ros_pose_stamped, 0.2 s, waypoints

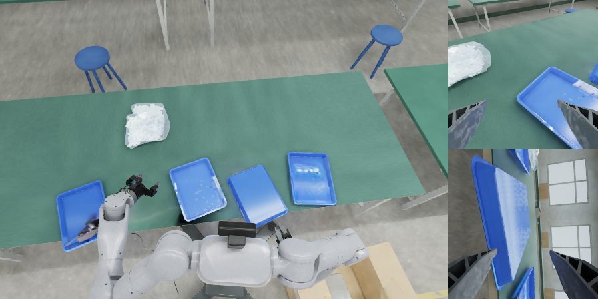R 210 -240 73, 90 41 -17, 20 -4 98, 60. L 359 406 240, 78 -29 -56, -36 -93 0, 83. Camera -87 45 1406, 48 1 -88, 6 -100 2
right_pose: {position: {x: 0.2096, y: -0.2403, z: 0.0732}, orientation: {x: 0.454, y: 0.616, z: 0.562, w: 0.315}}
right_gripper: {position: 0.0599}
left_pose: {position: {x: 0.3592, y: 0.4064, z: 0.2401}, orientation: {x: 0.867, y: -0.161, z: 0.464, w: 0.084}}
left_gripper: {position: 0.0826}

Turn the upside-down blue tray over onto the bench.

right_pose: {position: {x: 0.2089, y: -0.2365, z: 0.0518}, orientation: {x: 0.431, y: 0.628, z: 0.560, w: 0.326}}
right_gripper: {position: 0.0588}
